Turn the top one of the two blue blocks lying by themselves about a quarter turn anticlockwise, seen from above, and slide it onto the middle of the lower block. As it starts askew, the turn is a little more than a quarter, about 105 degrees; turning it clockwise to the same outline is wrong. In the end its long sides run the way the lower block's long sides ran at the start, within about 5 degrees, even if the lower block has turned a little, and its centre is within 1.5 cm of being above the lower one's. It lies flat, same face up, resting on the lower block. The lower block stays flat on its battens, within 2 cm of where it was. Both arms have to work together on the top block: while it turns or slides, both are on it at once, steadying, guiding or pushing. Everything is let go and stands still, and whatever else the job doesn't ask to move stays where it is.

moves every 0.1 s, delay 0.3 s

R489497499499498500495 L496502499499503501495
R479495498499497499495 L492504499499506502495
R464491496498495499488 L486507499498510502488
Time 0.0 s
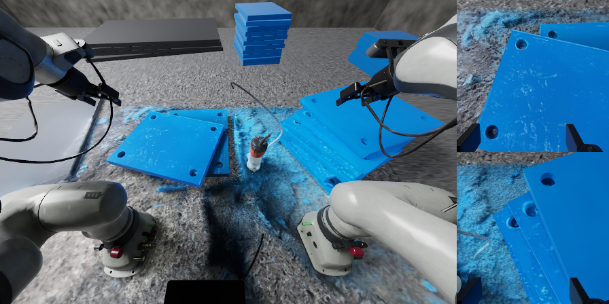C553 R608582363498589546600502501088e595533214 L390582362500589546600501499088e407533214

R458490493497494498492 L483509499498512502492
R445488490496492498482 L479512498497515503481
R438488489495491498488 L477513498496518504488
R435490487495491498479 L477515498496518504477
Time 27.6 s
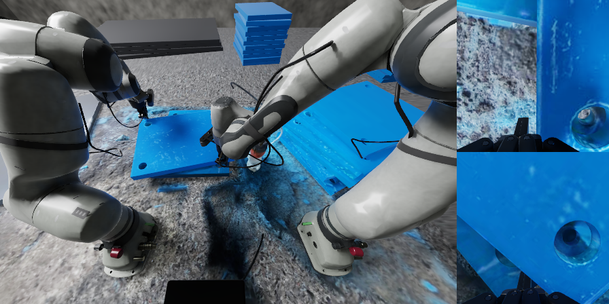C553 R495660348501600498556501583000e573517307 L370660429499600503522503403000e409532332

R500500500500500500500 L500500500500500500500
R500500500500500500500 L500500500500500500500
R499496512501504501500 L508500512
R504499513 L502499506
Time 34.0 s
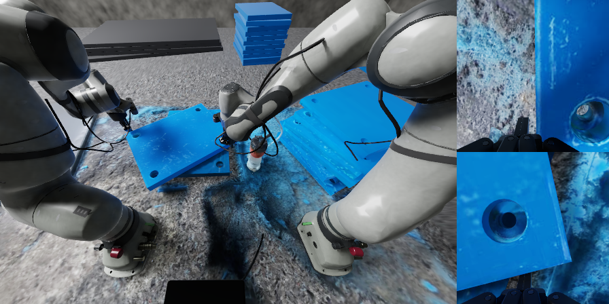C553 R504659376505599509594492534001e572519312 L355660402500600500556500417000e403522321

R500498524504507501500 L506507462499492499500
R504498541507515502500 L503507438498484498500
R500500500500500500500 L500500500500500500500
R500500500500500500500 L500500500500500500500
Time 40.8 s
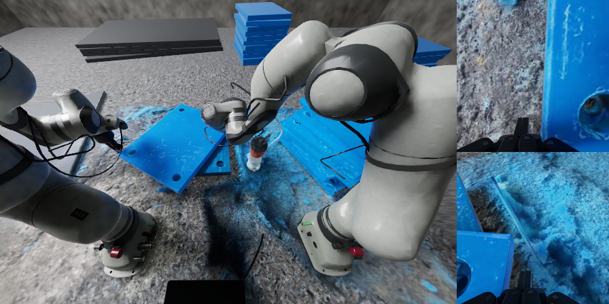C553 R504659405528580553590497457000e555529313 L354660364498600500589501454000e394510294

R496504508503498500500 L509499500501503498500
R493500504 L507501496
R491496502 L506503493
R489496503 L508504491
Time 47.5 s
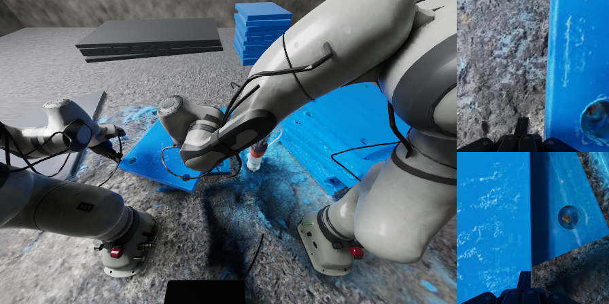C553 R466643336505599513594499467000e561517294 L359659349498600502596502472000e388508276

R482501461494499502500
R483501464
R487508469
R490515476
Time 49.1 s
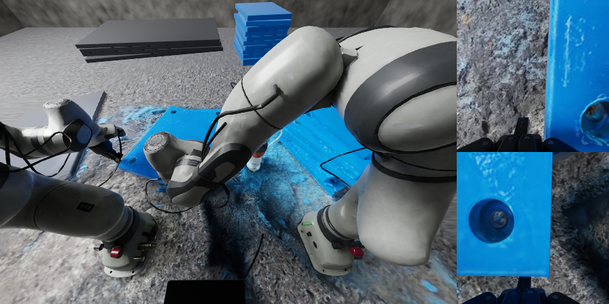C553 R452659308499600500595500469000e549524296 L359659349498600502596502472000e388508276

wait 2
R496501504 L504498502500502498500
R491501510 L508497504500503496500
R493502512 L509498502500502497500
R498502512 L507501497
R500500500 L500500500
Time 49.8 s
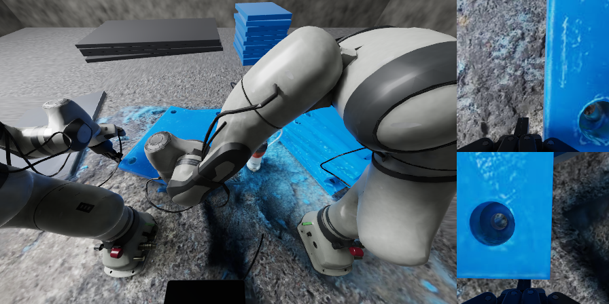C553 R451660309499600500595501469000e549524296 L360659350500600502595501470000e388508275

R500500500 L500500500
hold
R501499502
hold
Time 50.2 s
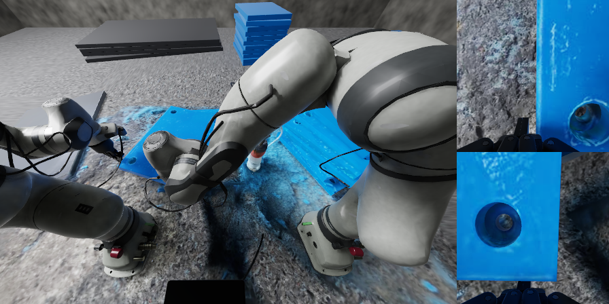C553 R451660309500600499595500469000e548525297 L362659350502600502595499469000e387508274

R495500505 L504502505499500501500
R489499510 L507504510498500502500
R491500513 L508505508
R498501513 L508504502
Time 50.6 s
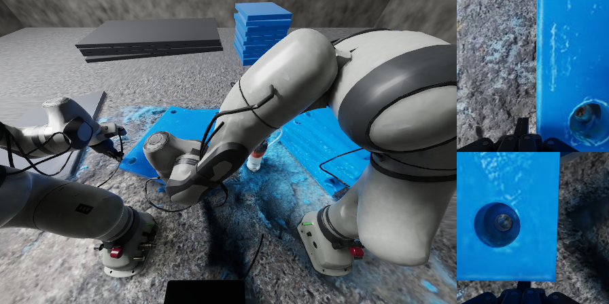C553 R451660309499600500595500469000e548525296 L362659350502600502595499469000e388508275

R500500500 L500500500500500500500
R500500500 L500500500
L497498503
L497498503
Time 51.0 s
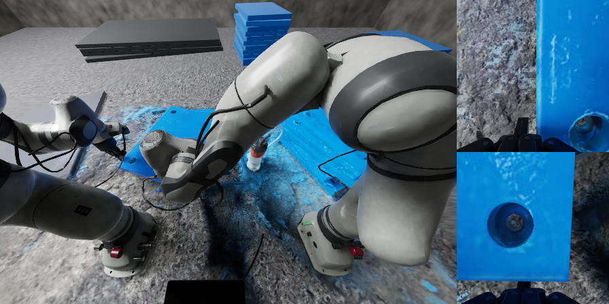C553 R448660310500600499595500469000e546527297 L363659352500600500595500469000e389508279

L497499502
hold
R496499506 L503502505500499499500
R491499511500500499500 L508503510
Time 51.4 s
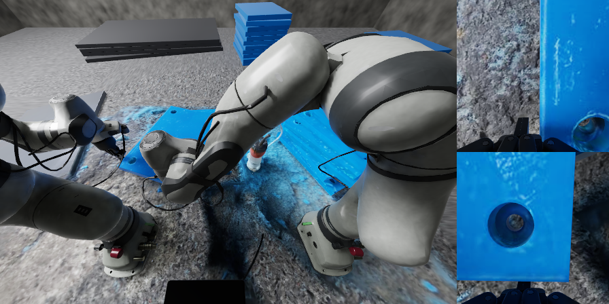C553 R448660310500600500595500469000e546527297 L362659353499600500595501468000e389508279

R493500515 L507504507
R497500518 L505503500
R500500500 L500500500
R500500500
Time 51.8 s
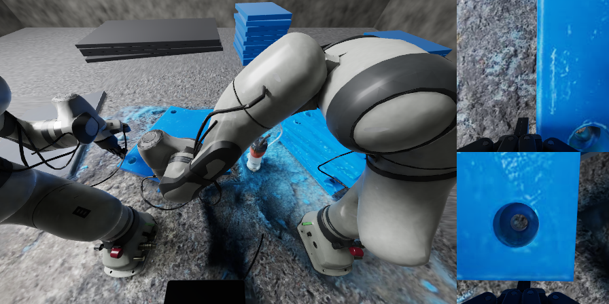C553 R447660310500600499595499469000e546527297 L364659355500600500595500469000e389508281

hold
hold
hold
R499500504 L502500499
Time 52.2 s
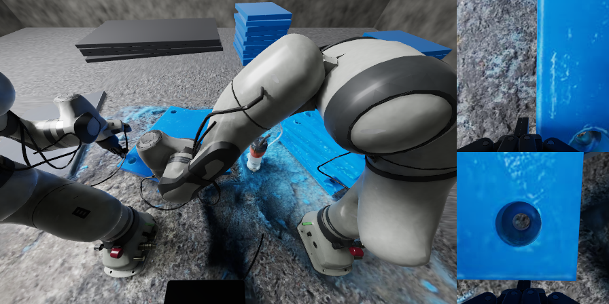C553 R447660310500600500595500469000e545528297 L364659356500600500595500469000e390508282

R498499508 L503500498
R499500511 L505501496
R499500514 L506502495
R500500517 L508503494
R501501520 L509503492
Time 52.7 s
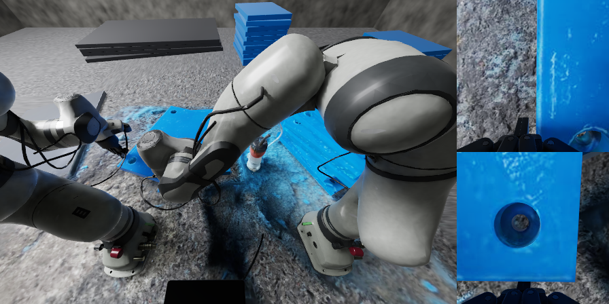C553 R447660310501600499595499469000e545528297 L364659356500600500595500469000e390508282

R522501527501495501500 L523503487499495500500
R542501535501491501500 L537504482499491499500
R500500500500500500500 L500500500500500500500
R500500500500500500500 L500500500500500500500
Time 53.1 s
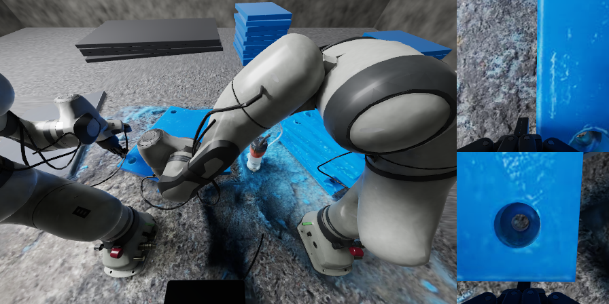C553 R447660310500600498595499470000e546527298 L364659356499600501596501471000e390508281

R489502498501502497500
R490501499 L495499500
hold
hold
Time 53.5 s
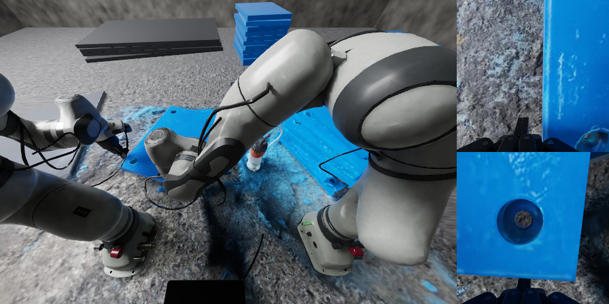C553 R448660311498600498597501475000e547526298 L363659356499600501596502471000e390508281

R501500504501502499500 L503501498499500499500
R502500508502504498500 L506502496498499499500
R503500509502503498500 L508502496
R502500509 L508501496
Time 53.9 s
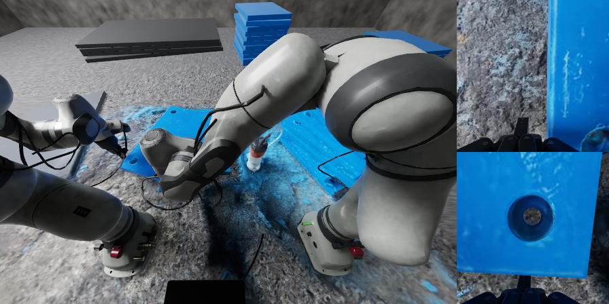C553 R447660311499600498597501474000e546527298 L363659356499600501596501471000e390508281

R503501512 L507501496
R504501516 L508501495
R524501524500495500500 L522502491500496499500
R544501532501491500500 L536502486500491499500
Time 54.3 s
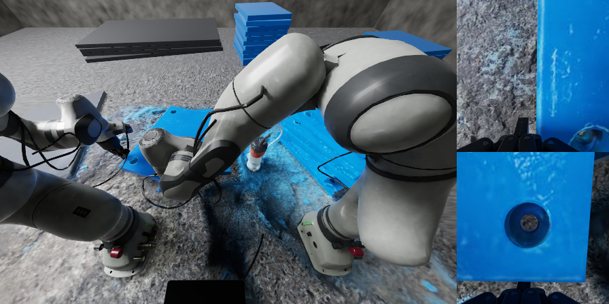C553 R448660312500600499596500472000e546527297 L365660354499600499596500472000e390508281

R500500500500500500500 L500500500500500500500
R500500500500500500500 L500500500500500500500
R482501495 L506501498500496500500
R483500495 L498500500
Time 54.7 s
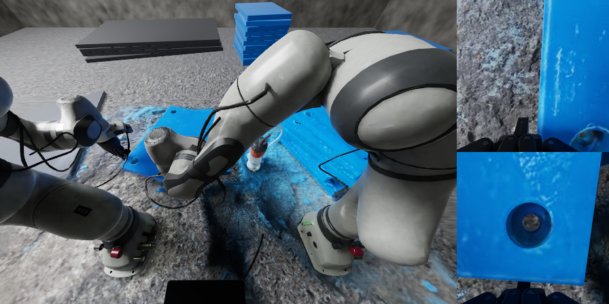C553 R451660313498600498598502478000e547526298 L365660354498600500597501475000e390508280

L494499501
R503500503
R508500502501502499500 L503500501500502499500
R514500504501504498500 L506498503500503499500
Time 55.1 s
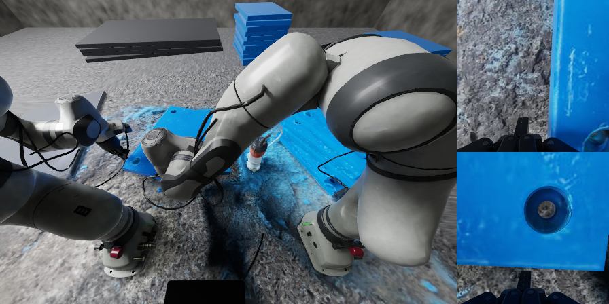C553 R448660312499600498597501478000e546527297 L365660354499600500597501477000e390508280

R513500508501503498500 L507499501
R505499509 L506500498
R502501510 L505501495
R503501514 L505501496
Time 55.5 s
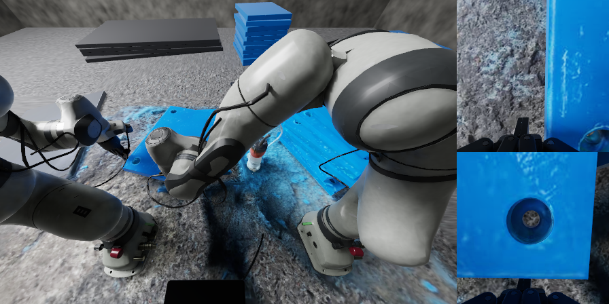C553 R452660314500600499597500474000e547526297 L367659354500600500597500474000e390508280

R522501522501496500500 L516501494500496500500
R541501530501492500500 L529501490500492500500
R558501538501491499500 L542501486500491500500
R500500500500500500500 L500500500500500500500
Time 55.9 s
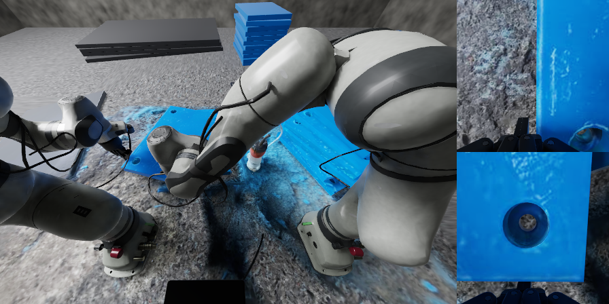C553 R452660314500600499597500476000e549525297 L368660353500600500597500475000e389508278

R500500500500500500500 L500500500500500500500
R474500491 L485501502500496500500
R486500495 L503500500
R502500504 L504500500
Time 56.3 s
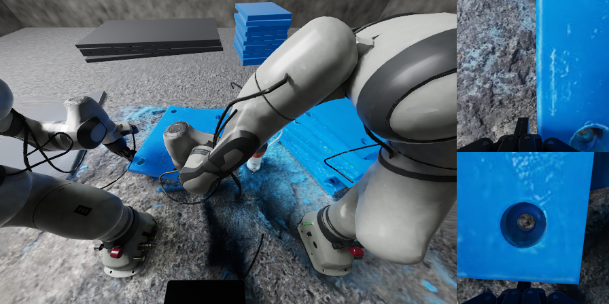C553 R460660316499600498599501484000e553522297 L372660352499600500598501480000e390508276

R502500503 L498499500
R507499503501501500500 L503500498500501500500
R515499507502503499500 L509499496500503499500
R514499513 L513500496
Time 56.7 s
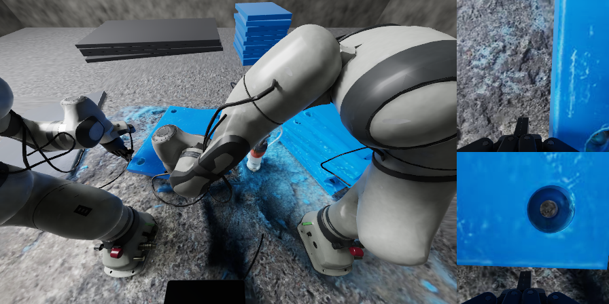C553 R455660315500600499598500482000e550524297 L370660353499600500598501482000e390508277

R506500513 L512500496
R501501513 L511501496
R502501519 L513502495
R522501527500496500500 L528502491499495500500
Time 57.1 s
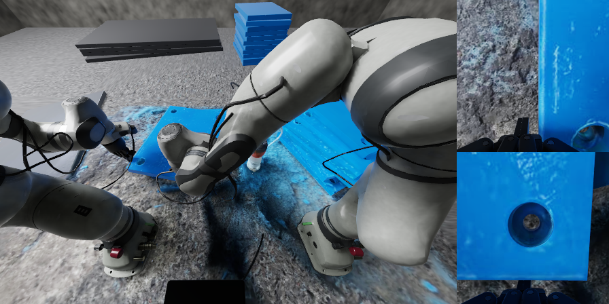C553 R459660318501600500598499480000e552522296 L374660351500600500598500480000e389508276

R541501536501491501500 L542502487499491499500
R500500500500500500500 L500500500500500500500
R500500500500500500500 L500500500500500500500
R484498494 L489500503
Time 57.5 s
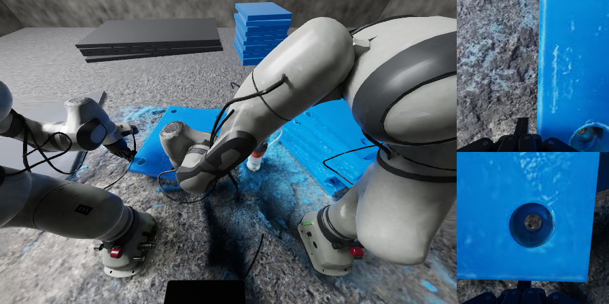C553 R462660319500600499599500485000e553522297 L376660351499600500599501484000e390508275

R495499499 L507501498
L504500501
R507502503500501499500 L503499500
R514501507501501498500 L508498498499499499500
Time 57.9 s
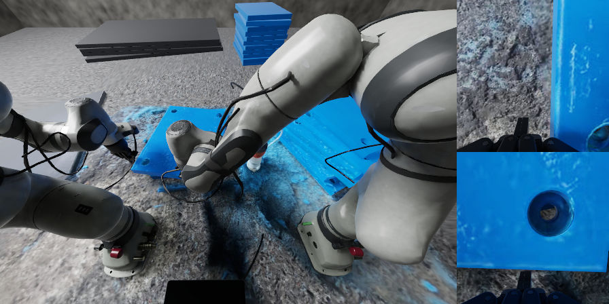C553 R462659319499600499599501487000e554521297 L376660350499600500599501486000e390508274

R513500510 L511499497
R505499510 L511499497
R501499512 L511501497
R502499516 L512501496
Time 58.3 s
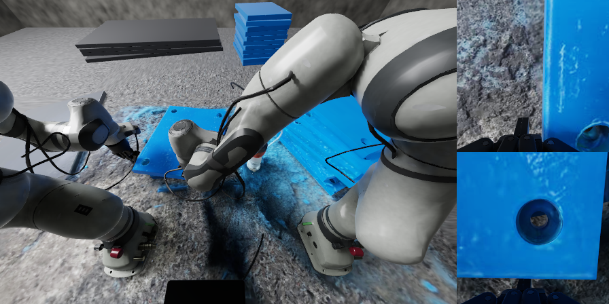C553 R466660321500600499599500486000e555521297 L379660350500600499599500486000e390508274

R522499528501496500500 L528502493498496500500
R542500539501491500500 L544502490496491499500
R500500500500500500500 L500500500500500500500
R500500500500500500500 L500500500500500500500
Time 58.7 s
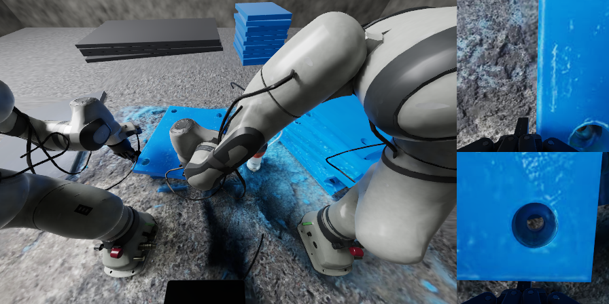C553 R467660321500600498599499488001e556520297 L380659349499600499599501487000e390507273

R506500507 L498501500
R503500501 L502501501
R498500496 L497500502
R499499498
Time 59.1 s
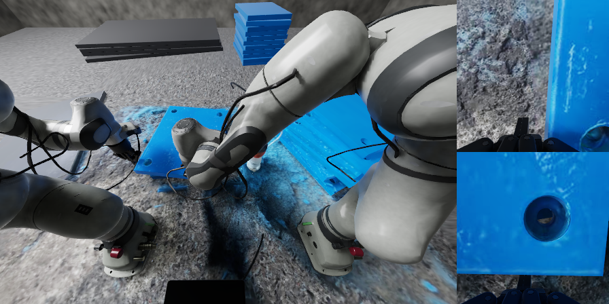C553 R468660322500600499599500489000e556520297 L380660348499600497600500493000e390507273

R507499502 L502500503501502500500
R514498504501500499500 L505499506502504499500
R512498507 L506499504501503499500
R504498507 L506500500
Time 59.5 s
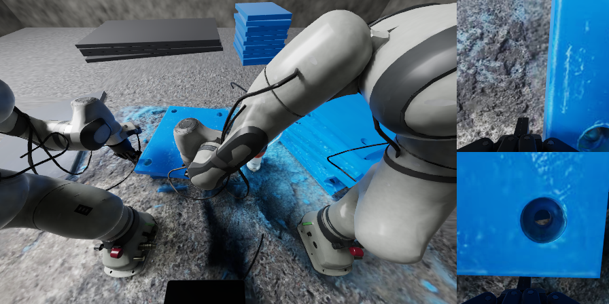C553 R468660322499600499599500489000e557519296 L380659349499600498600500492000e390507273

R501500510 L505501498
R501500513 L506501498
R517500525500496500500 L516500498500496500500
R532500536501492500500 L528500498499492500500
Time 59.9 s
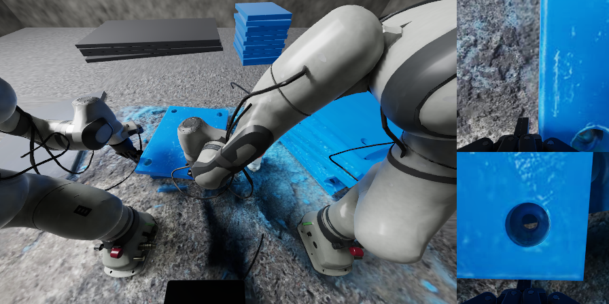C553 R471659322500600499599500489001e559518296 L382659350500600499599500489000e390507273

R500500500500500500500 L500500500500500500500
R500500500500500500500 L500500500
R495499500 L503500501
R500499505
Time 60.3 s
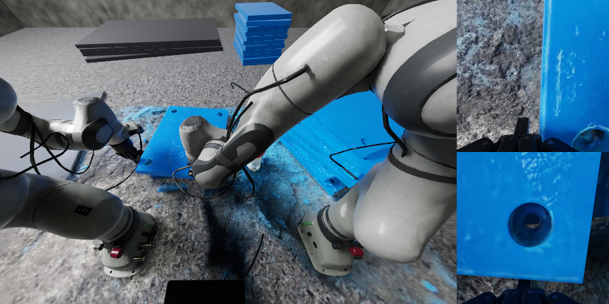C553 R472659322499600498600501495000e559518296 L382659349500600498600500492000e390507273

R498500499
R506502501501502499500 L501500496498501501500
R514503506502505499500 L501499492497502501500
R512502508502503499500 L502499494
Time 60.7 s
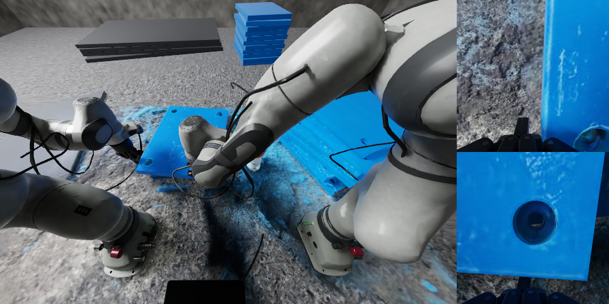C553 R471659322499600498600501495000e559518296 L382659349500600498600500492000e390507273

R506500509 L501499498
R500500500500500500500 L500500500
R500500500 L500500500
hold
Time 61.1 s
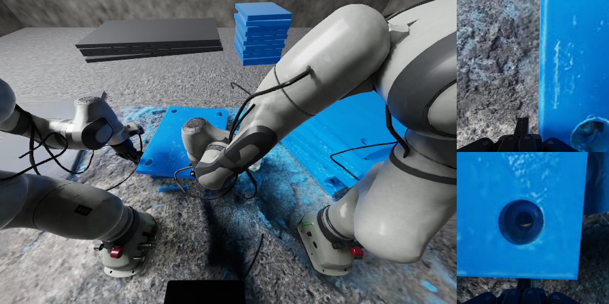C553 R474660323500600499600500491000e560517295 L383659347499600496600500490000e390507272

hold
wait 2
R502499503501501500500 L501500499
R505499505 L502500499
R505499508 L502500499
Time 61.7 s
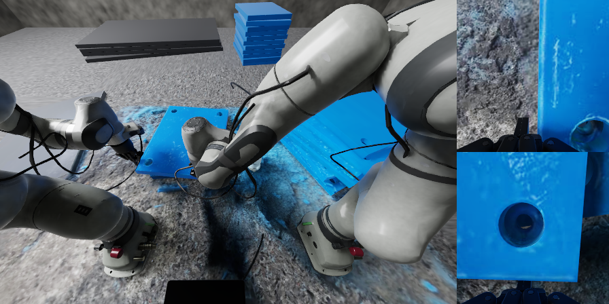C553 R474660323500600499600500491001e560517295 L383659347499600496600501490000e390507272

R505499511 L502500499
R504499514 L503501499
R504499517 L504501498
R518499528501497499500 L514501498499496499500
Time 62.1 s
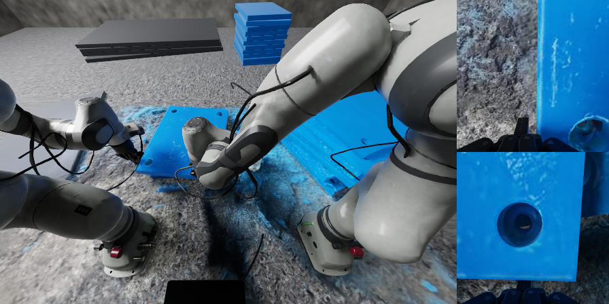C553 R474660323500600499600500491001e560517295 L383659347499600496600501490000e390507272

R531499539501494500500 L525501497498493499500
R500500500500500500500 L500500500500500500500
R500500500500500500500 L500500500500500500500
R499500504 L491500501
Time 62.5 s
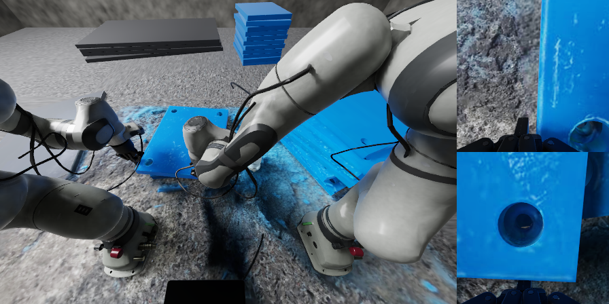C553 R475659323500600498600500494000e560517295 L384659347499600495600501494000e391507272

R505500512 L492500500
R498500497 L497500500
R499501497
R507501505501501499500 L503501503501502499500
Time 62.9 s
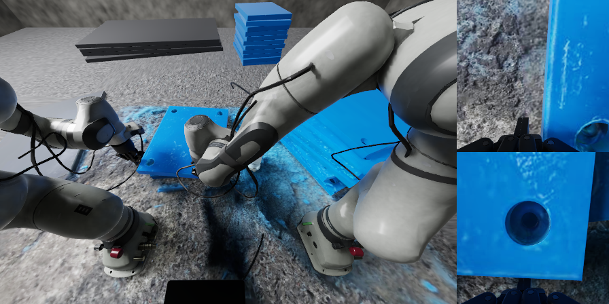C553 R475659324499600498600500495000e561517295 L384659347498600495600501496000e391507272

R513502508502503499500 L505501506502504498500
R510501510 L506502504501503498500
R505500510 L506502500
R503499514 L506501499
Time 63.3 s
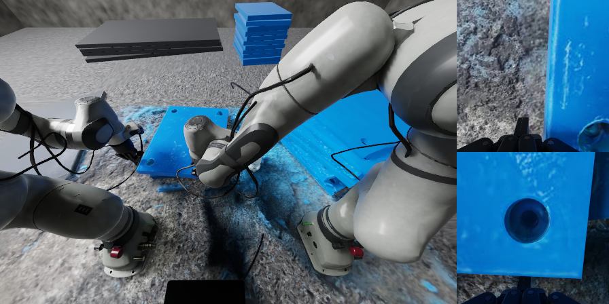C553 R476659324500600499600500494000e561517295 L383659348499600496600501494000e391507272

R503499518 L506501499
R514499528501497500500 L513500499500496500500
R525499538501494500500 L521500499499493500500
R500500500500500500500 L500500500500500500500
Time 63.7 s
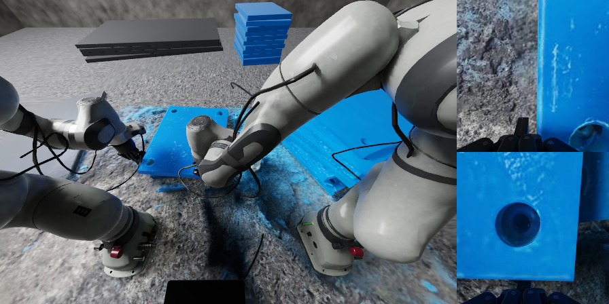C553 R477659324500600499600500493001e562516295 L385659348500600496600500492000e391507273

R500500500500500500500 L500500500500500500500
R506500510 L494500500
R504501504 L497500499
L497500500
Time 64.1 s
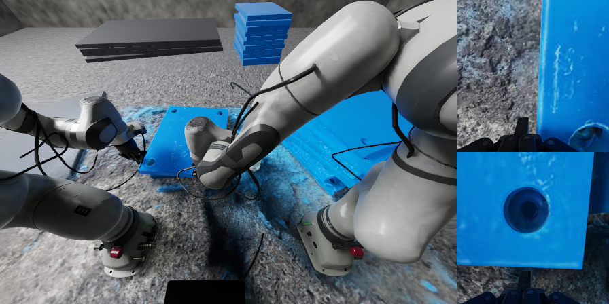C553 R477659323500600498600500496000e561516294 L386659348499600496600501496000e391507273

hold
R500500504501502500500 L501500500499503500500
R500500507503504500500 L502499499499506499500
R500500508502503500500 L502499499499504499500
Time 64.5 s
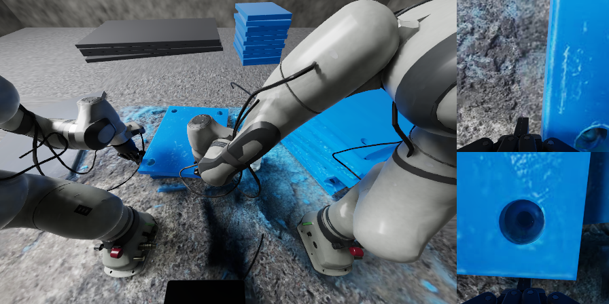C553 R478659324500600498600500497000e562516295 L385659348499600496600501498000e391507272

R500500510 L502499499
R500499513 L503500499
R500499516 L504500499
R509499525501497500500 L511500499500497500500
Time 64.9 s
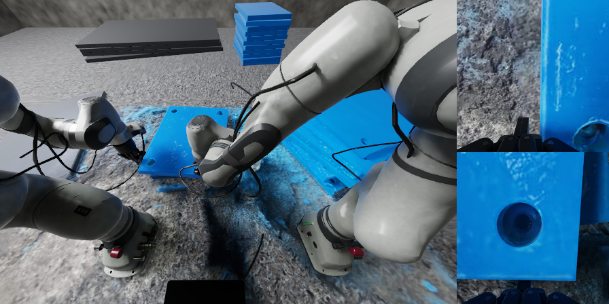C553 R478660325501600500600499493000e562516295 L385659348499600495600500492000e391507272

R519499535501494501500 L517500500499494500500
R527499544502494501500 L522500501500493500500
R500500500500500500500 L500500500500500500500
R500500500500500500500 L500500500500500500500
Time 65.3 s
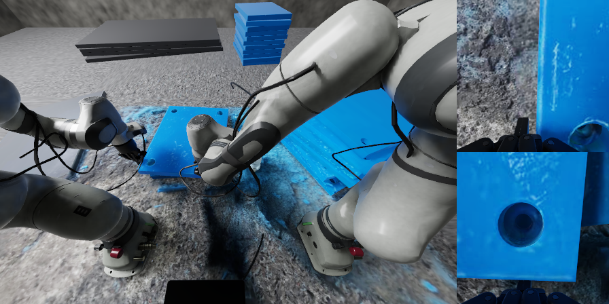C553 R478660325501600498600499495000e562516295 L386659347499600495600501496000e391507272

R488501489 L488500499
R487501487 L492500499
R498501498 L497500500
R507501505500502500500 L502501499499503499500
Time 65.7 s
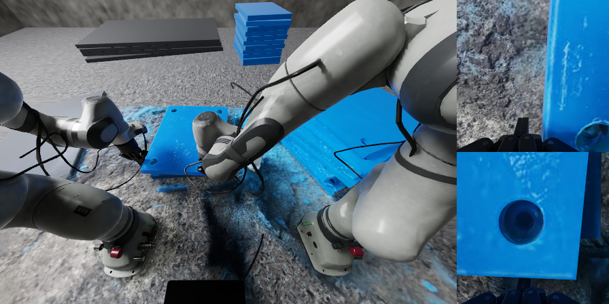C553 R480659327501600499600499499000e563516295 L387659347498600494600502500000e391507272

R514501507501505500500 L505501499499506498500
R511500509501503501500 L507501499499504498500
R503499507 L507501499
R498500507 L506501498
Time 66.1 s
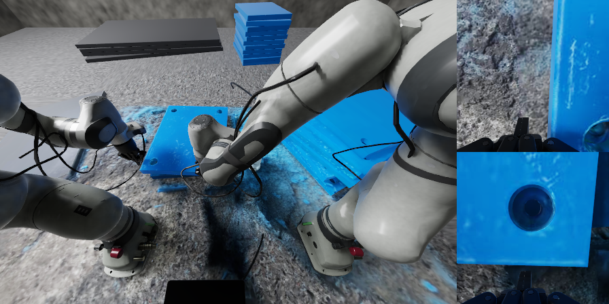C553 R480660326501600499600499497000e562516295 L386659347499600494600501497000e391507272

R499501509 L506501499
R516501514499497499500 L519500495498496500500
R532501521500493500500 L531500491496492500500
R530501520500495500500 L527500492497495500500
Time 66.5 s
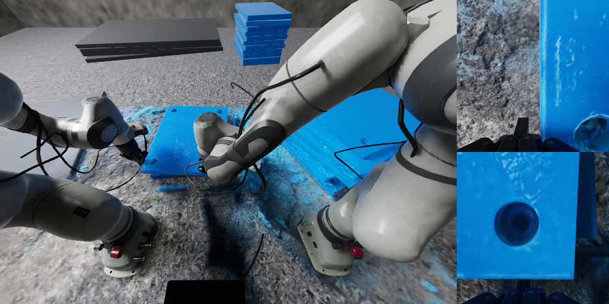C553 R482659329500600500600500495000e564515294 L388660347500600493600500494000e391507273

R500500500500500500500 L500500500500500500500
R500500500500500500500 L500500500500500500500
R490499497 L493500503
R498500503 L494500502
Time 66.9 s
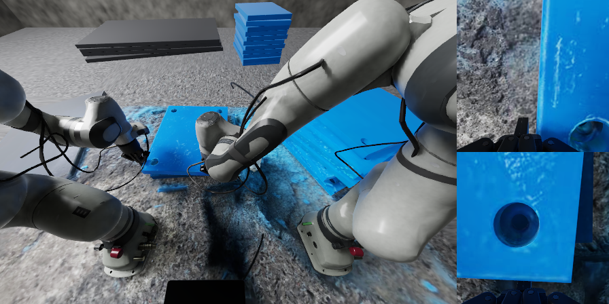C553 R485660329501600499600499501001e564515294 L391659345499600491600501500000e392507273

hold
hold
R492501504500502500500 L502500507503502499500
R485500508500503500500 L504500514506504499500
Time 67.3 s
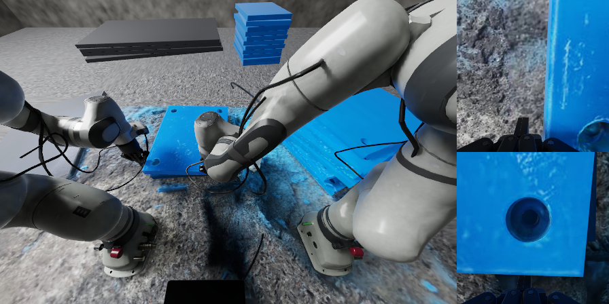C553 R483659329501600499600499501001e564515295 L390659346499600492600501501000e392507272

R488500510 L505501510504502499500
R496499511 L505502501
R499498515 L505501499
R499498519 L505500500
